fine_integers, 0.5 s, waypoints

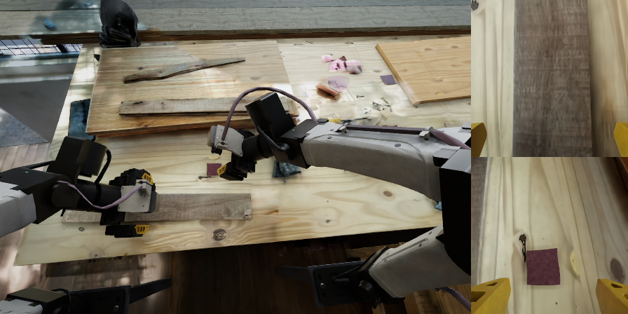R 309 -20 69, 16 69 -71, 99 -16 7, 62. L 211 175 39, 5 -50 -86, -99 6 -10, 93. Camera 65 -11 577, 43 -7 -90, -9 -100 4
30944,-2036,6945,-19147,-16800,-8593,6188,21088,17471,3925,18695,-20415,6008,9335

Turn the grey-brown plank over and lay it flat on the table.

30570,-2121,8492,-18811,-16797,-9101,6240,21087,17508,3853,18727,-20418,6003,9400
